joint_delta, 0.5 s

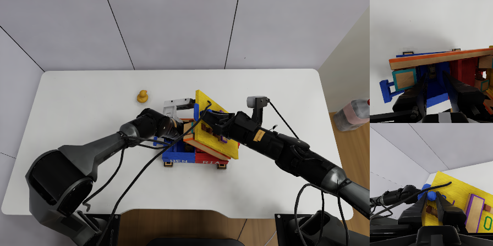R joints 35 72 -38 -54 -23 95, 278 -33 294, 57 79 -25, 41 -53 -75, 21. L joints -39 104 -63 -10 32 -31, 302 40 99, 21 -31 -93, -2 -95 31, 36. Camera 12 8 854, 40 3 -92, 0 -100 -4

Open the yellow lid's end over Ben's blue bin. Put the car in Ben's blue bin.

R503501501506510501479 L681407509303612776515
